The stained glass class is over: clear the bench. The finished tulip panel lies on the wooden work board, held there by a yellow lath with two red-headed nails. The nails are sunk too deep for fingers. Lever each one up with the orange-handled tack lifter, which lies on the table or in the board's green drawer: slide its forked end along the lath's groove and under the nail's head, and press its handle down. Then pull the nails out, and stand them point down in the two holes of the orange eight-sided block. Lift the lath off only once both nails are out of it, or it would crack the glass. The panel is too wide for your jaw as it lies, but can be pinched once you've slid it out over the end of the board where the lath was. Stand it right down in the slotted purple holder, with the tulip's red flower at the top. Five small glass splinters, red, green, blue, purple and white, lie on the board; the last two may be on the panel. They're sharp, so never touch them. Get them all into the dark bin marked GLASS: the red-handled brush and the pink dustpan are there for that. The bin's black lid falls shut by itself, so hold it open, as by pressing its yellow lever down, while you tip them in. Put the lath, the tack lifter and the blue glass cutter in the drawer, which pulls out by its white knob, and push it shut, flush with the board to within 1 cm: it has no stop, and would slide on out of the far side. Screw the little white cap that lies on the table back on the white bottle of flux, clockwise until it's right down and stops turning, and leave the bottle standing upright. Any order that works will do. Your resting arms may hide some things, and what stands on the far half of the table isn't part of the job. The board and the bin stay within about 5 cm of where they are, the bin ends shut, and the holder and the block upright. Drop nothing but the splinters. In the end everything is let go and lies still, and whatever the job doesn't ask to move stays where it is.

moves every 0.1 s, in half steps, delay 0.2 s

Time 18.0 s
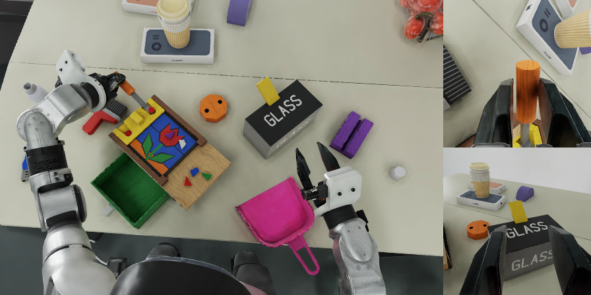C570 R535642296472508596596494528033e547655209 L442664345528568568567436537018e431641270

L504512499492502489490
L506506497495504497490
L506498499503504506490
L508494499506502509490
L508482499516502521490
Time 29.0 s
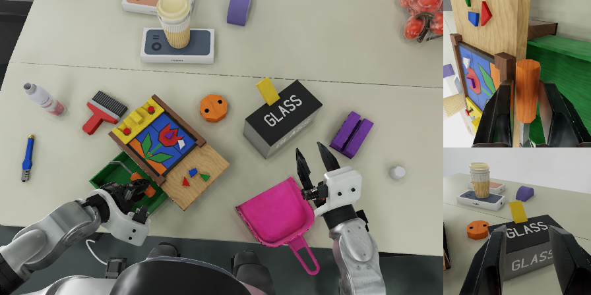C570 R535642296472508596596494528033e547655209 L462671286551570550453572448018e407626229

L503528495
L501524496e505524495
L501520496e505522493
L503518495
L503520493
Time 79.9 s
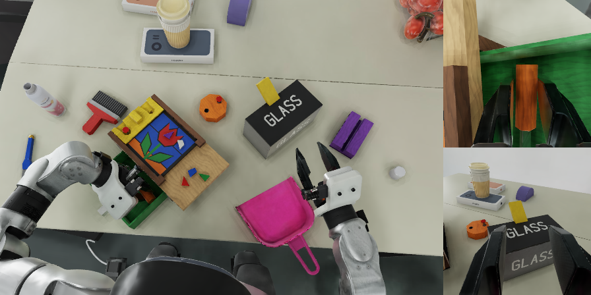C570 R535642296472508596596494528033e547655209 L460680282557581484430537440018e413635252

L504500497
hold
hold
hold
hold
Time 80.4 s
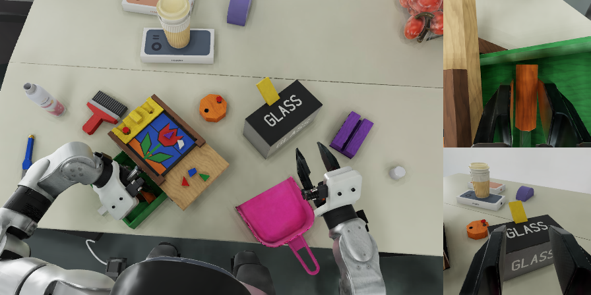C570 R535642296472508596596494528033e547655209 L461680282557581484430538440018e413636252

L500500500500500500514
L500500500500500500509
L500500500500500500506
hold
hold
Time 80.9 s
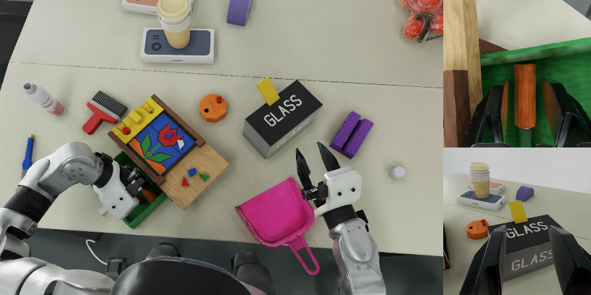C570 R535642296472508596596494528033e547655209 L461680282557581484430538440027e413636252

hold
L496488501
L494474501
L488444502
L485420505
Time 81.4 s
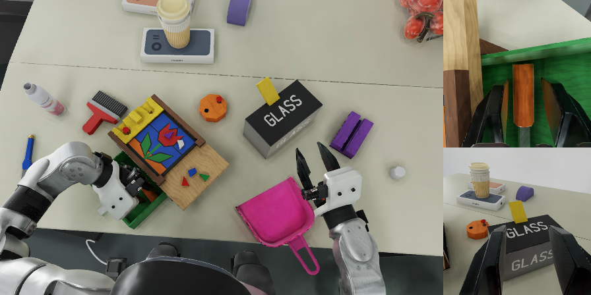C570 R535642296472508596596494528033e547655209 L460678282557581483429537440027e412633252

L485412519494482499500
L488416535487466498500
L489432551482448499500
L488446557480440500500e499456504
L485462562478434502500e501464508
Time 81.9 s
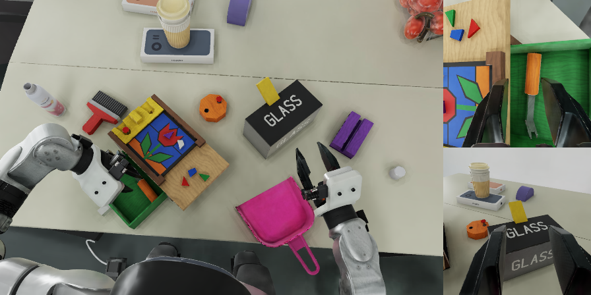C570 R535642296472508596596494528033e547655209 L457662287558581488440533427027e410623252

L483472562476432502500
L481484562474430501500
L475488565474430503500
L473496566474430503500
L473502566474430503500
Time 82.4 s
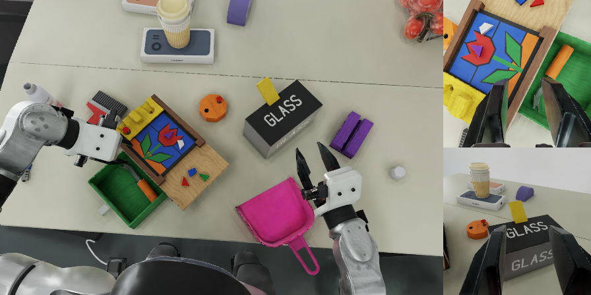C570 R535642296472508596596494528033e547655209 L455655300559581502476520405027e411618255

L472510558476436504500
L471514552479442506500
L474514537485456507500
L481510528491468506500
L485506517496484503500
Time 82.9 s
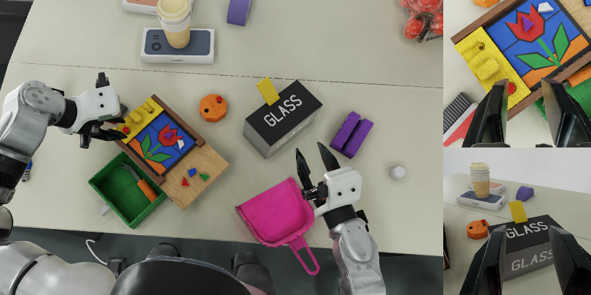C570 R535642296472508596596494528033e547655209 L452655312555582513519503402027e414620261

L490502510500492502500
L491498508
L495496505
L495496505
L495496505
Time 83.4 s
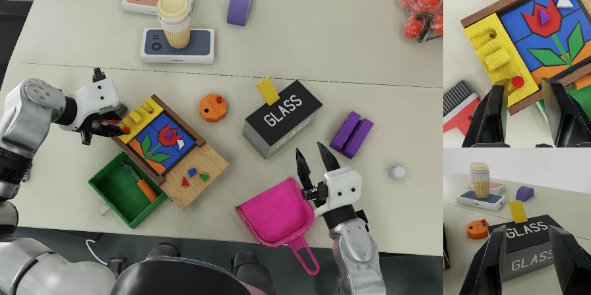C570 R535642296472508596596494528033e547655209 L450657315553584515529499404027e415620262

L495496505
L495496505
L496498503
hold
hold
hold
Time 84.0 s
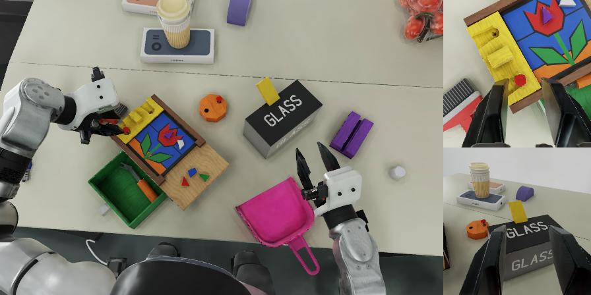C570 R535642296472508596596494528033e547655209 L449657315552584516530500404027e415620262

hold
L500510502
L501520504
L501536504
L503546504
L502542502
L502534502
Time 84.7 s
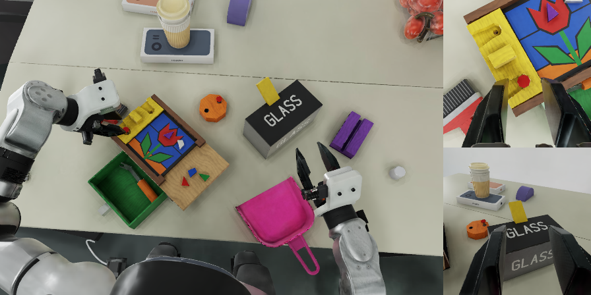C570 R535642296472508596596494528033e547655209 L449661316552584517530501405027e415622262

L502522500
L502512498
L502506498498500500474
L502504498498500500474
L502504498498500500488
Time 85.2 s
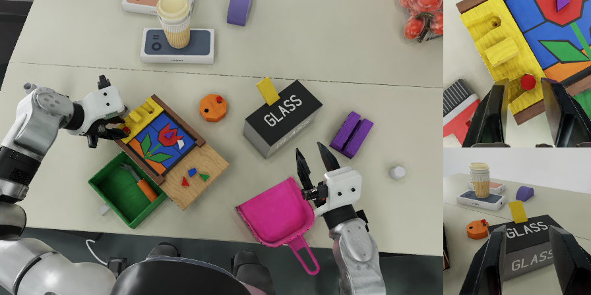C570 R535642296472508596596494528033e547655209 L449665317552584517530501405020e416624263

L502504498498500500488
L502504498498500500488
L502494498
L502484498
L502462498
L502442498
L500438500
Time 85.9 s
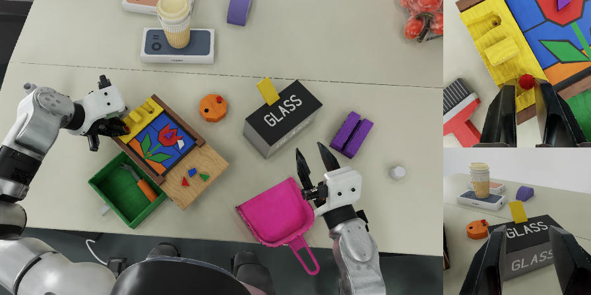C570 R535642296472508596596494528033e547655209 L449665316551584517531500405013e416624263

L502458498
L502478498
L502486500
L500492500
L500492500
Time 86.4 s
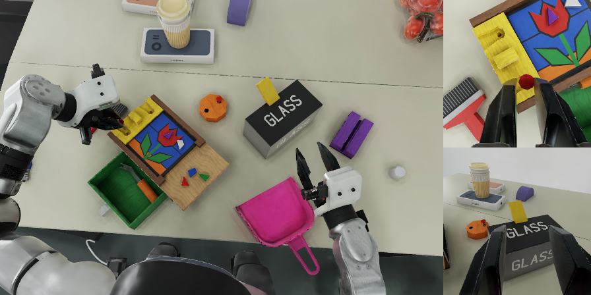C570 R535642296472508596596494528033e547655209 L449656316551585517531501405013e416620263

L500494502
L500494502
L500494502
L500496500
hold
hold
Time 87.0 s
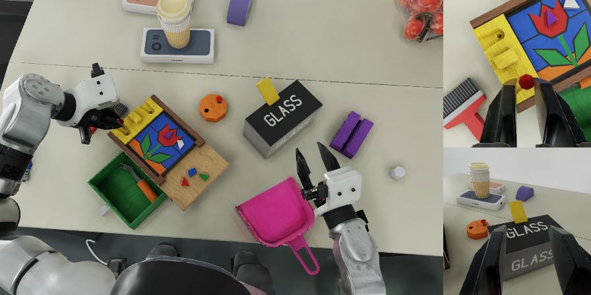C570 R535642296472508596596494528033e547655209 L449655316551584517530501405013e416620263

hold
hold
L507492503
L513482506500498502490
L535464516498492502490
L553454523496490503490
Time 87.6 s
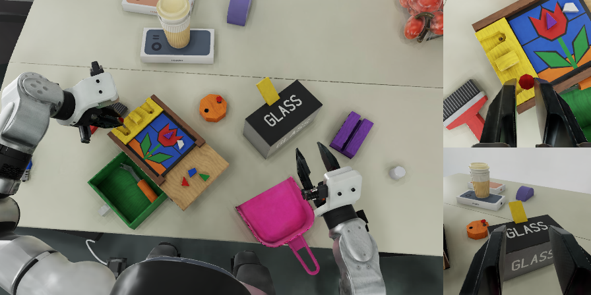C570 R535642296472508596596494528033e547655209 L450653317552584518531502405013e418619266

L580460538497482505490
L596476548495476507490
L601518553493470507490
L594552558496470509490
L581584555497472509490
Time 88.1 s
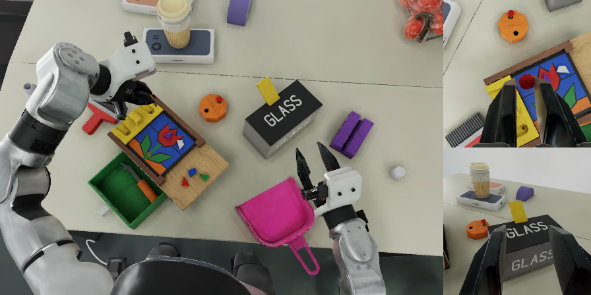C570 R535642296472508596596494528033e547655209 L472644325551583522539501408013e430618276

L572594552501476508490
L553592543503480506490
L537584536503486506490
L516560523505492505490
L504542513505496505490
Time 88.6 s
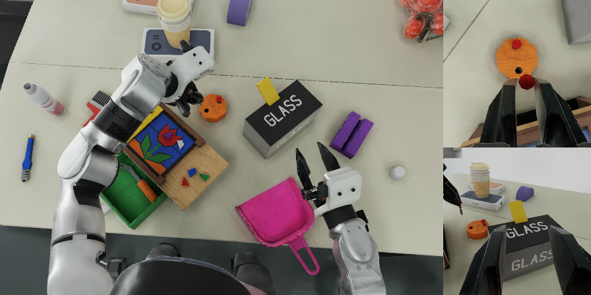C570 R535642296472508596596494528033e547655209 L489665334545586526553498415013e448626283

L499518508
L505504503
L504498501
L506498501
L506498501
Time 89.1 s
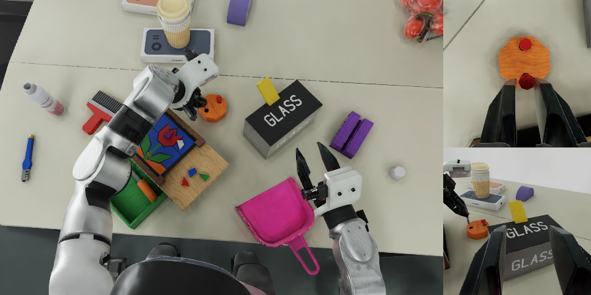C570 R535642296472508596596494528033e547655209 L489670336543586528555499417013e451629282

L506498501
L504498501
L504496501
L504496501
hold
hold
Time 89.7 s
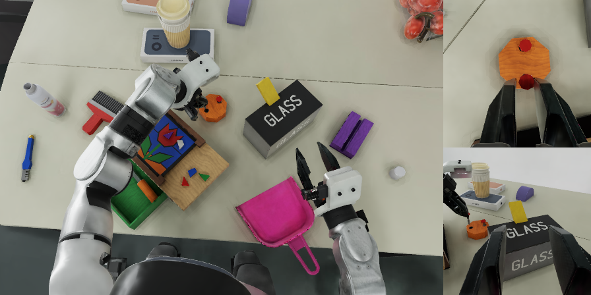C570 R535642296472508596596494528033e547655209 L489670336542586529554501416013e452629282

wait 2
L500504500
L500508500
L500512500
L498514498
L498512498
L498508498
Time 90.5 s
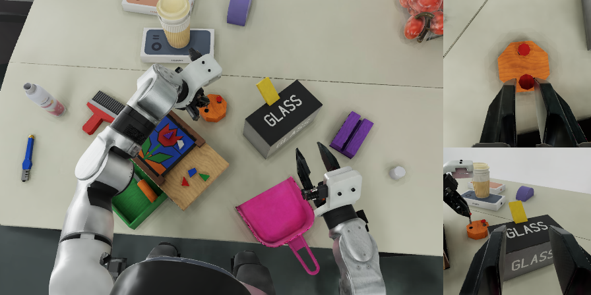C570 R535642296472508596596494528033e547655209 L490671336543586529554502416013e452629282

L498510498
L496514501
L496520499
L496522499
L498520498
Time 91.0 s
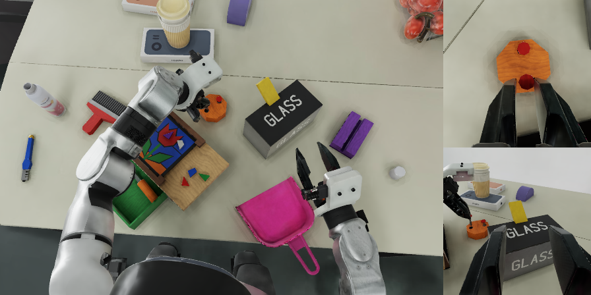C570 R535642296472508596596494528033e547655209 L490672336542586529554502416013e452630282

L498518500
L496520501
L496520499
L498514498
L498508498
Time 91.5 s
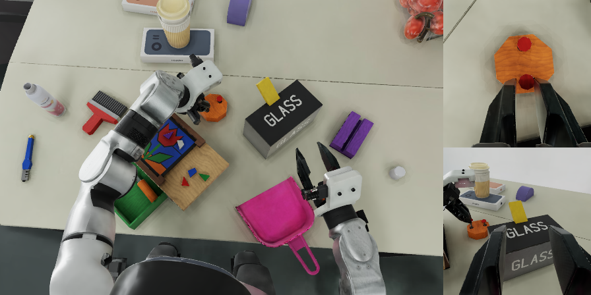C570 R535642296472508596596494528033e547655209 L490675336542586529554502416013e453631282

L498506498
L498506498
L496506499
L496506499
L498504500
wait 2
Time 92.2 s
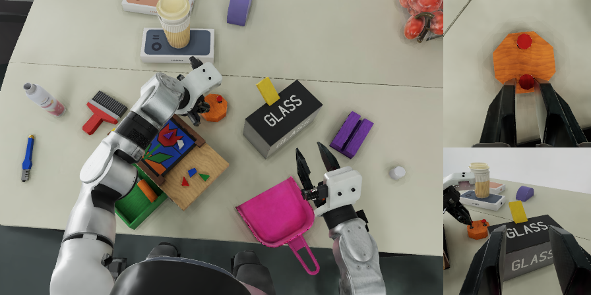C570 R535642296472508596596494528033e547655209 L490677336542586529554502416013e453632281

hold
hold
L500498500500500500516
L500498500500500500516
L500498500500500500512
hold
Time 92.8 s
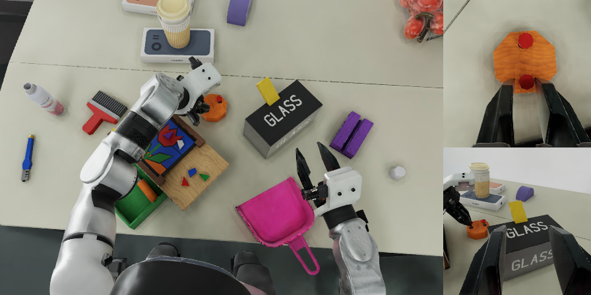C570 R535642296472508596596494528033e547655209 L490677336542586529554501416021e453632281

hold
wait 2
L500486500
L500476498
L489448494498498502500
L482428489495498505500
